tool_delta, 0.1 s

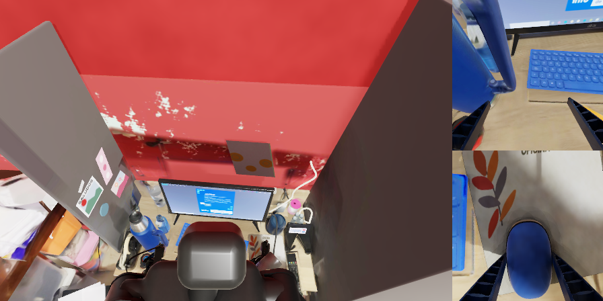R 189 1233 288, 10 96 28, 98 -5 -18, 60. L -273 1141 321, 12 59 80, 99 0 -15, 101. Camera 1255, 1 76 65, 100 -1 0

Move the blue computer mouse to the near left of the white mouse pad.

R499500502500500500459
